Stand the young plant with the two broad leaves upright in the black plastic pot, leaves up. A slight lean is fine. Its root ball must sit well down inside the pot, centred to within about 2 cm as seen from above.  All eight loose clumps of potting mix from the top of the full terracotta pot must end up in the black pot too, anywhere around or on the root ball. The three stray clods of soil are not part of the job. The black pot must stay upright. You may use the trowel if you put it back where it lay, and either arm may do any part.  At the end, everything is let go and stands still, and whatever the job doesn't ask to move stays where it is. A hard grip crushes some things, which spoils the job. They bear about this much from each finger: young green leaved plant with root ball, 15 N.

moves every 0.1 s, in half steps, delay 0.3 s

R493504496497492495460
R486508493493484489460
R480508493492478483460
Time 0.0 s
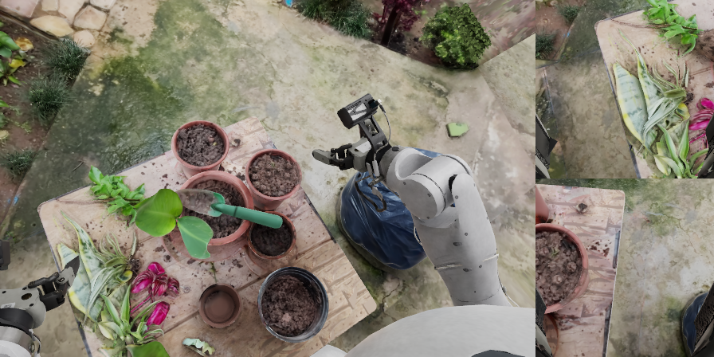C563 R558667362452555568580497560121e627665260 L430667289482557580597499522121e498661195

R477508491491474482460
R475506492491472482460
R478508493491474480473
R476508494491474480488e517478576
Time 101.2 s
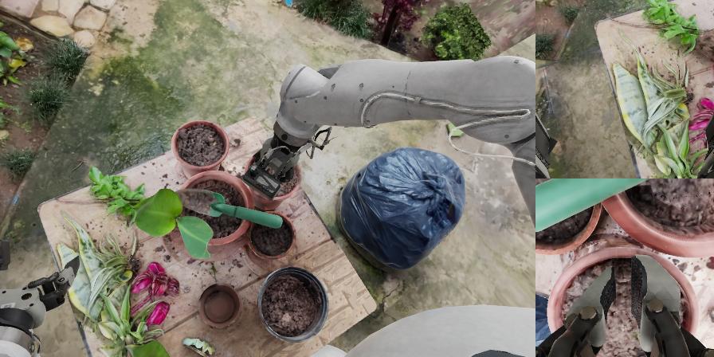C563 R524693340477591467417500556011e588584325 L430667289482557580597499522121e498661195

R498470500e487472489
R499490502
hold
hold
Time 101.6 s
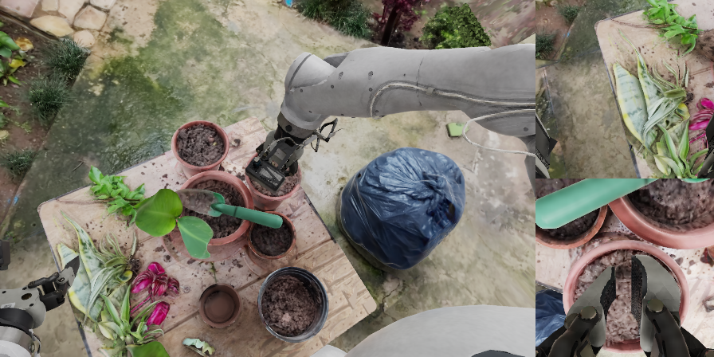C563 R525685340477591466417500556011e589579324 L430667289482557580597499522121e498661195

hold
hold
R507494469496498501490
R514490441494496501490
R513490453496498501504
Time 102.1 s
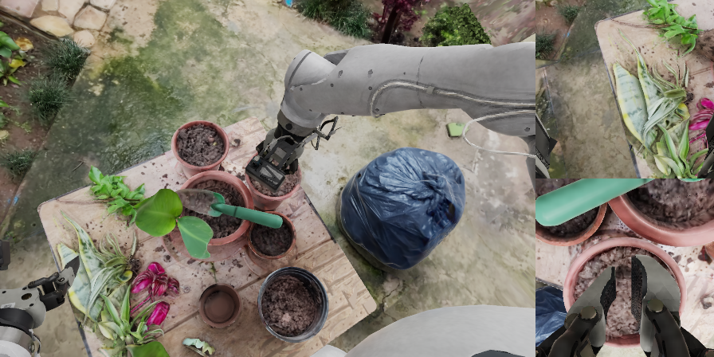C563 R525685340477592467417500556011e588577323 L430667289482557580597499522121e498661195

R513490453496498501500
R517490442497498503490e507462488
R519490434494496501490e507462488
R523492433496496499504
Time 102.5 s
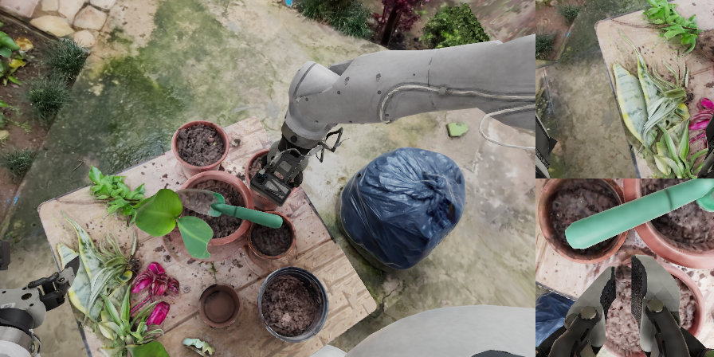C563 R527683331477590464416501554011e590573323 L430667289482557580597499522121e498661195

R518496432496498501500
R518498432495496503490
R518500432495496503490
R518500430494496501504
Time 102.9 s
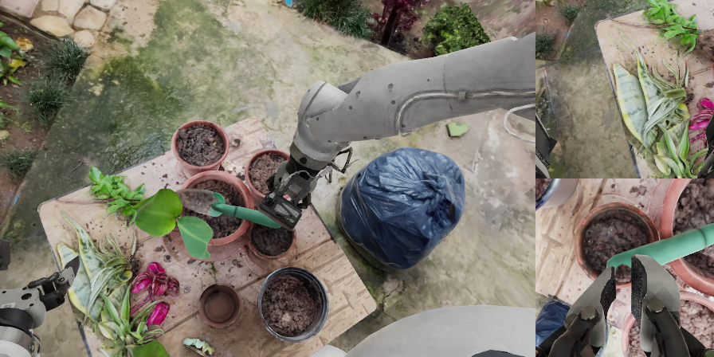C563 R530682320477589461415501553011e592567321 L430667289482557580597499522121e498661195

R518500430494496501500
R516502430495496503490e520502507
R517504428495498503490e523506509
R515504428493498504504
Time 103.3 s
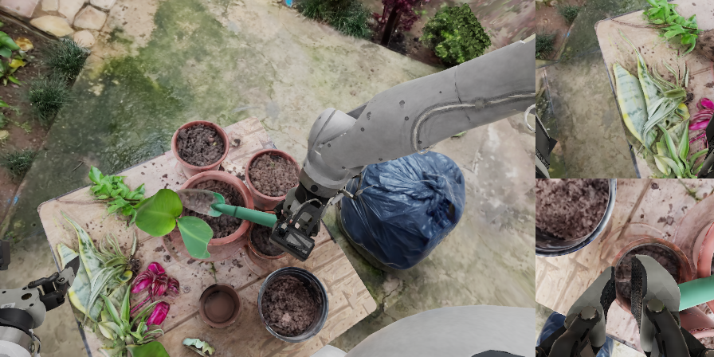C563 R534683304476587457414502551011e594564320 L430667289482557580597499522121e498661195

R517512428492496502500
R515516428492496502490
R515518428494496501490
R507532436496496501504
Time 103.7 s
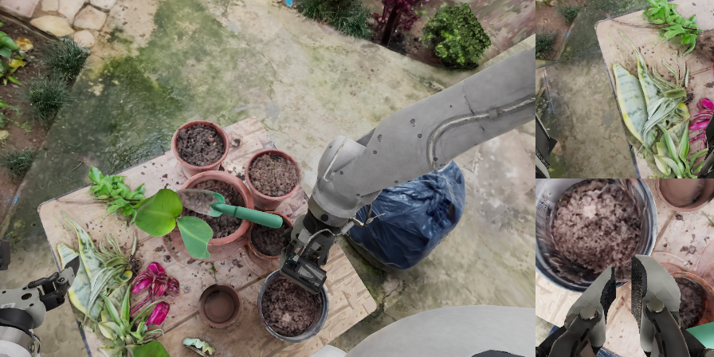C563 R537684292475585454413502550011e597564321 L430667289482557580597499522121e498661195

R501544446e483552516
R499546453496498499490e485556516
R496530466
R495526481498498500504
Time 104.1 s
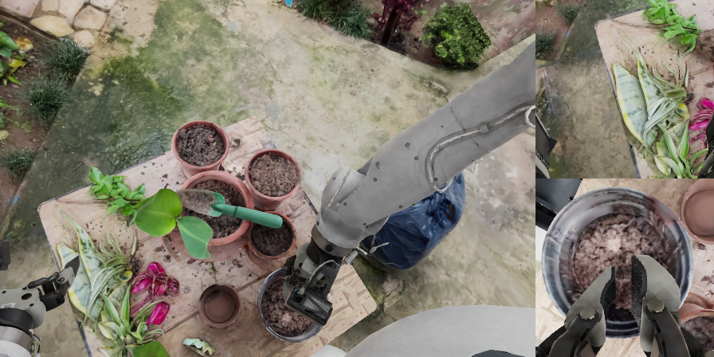C563 R539688280475583451412502548011e595567322 L430667289482557580597499522121e498661195

R492526485
R493526487500500500490
R495522489
R496516491498498500504
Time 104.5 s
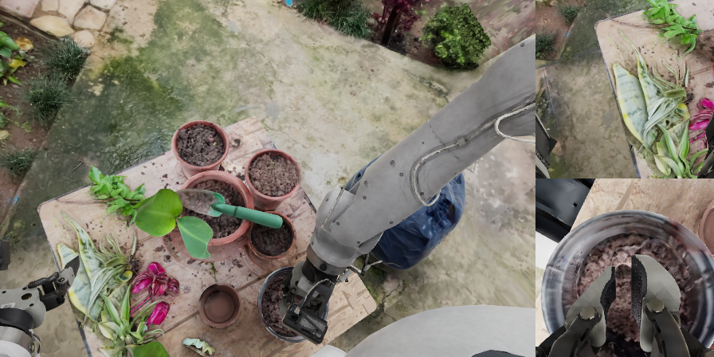C563 R539695273476582449412503547011e592576324 L430667289482557580597499522121e498661195

R496514491
R494514493500500502490
R496510493
R497510495500500500516
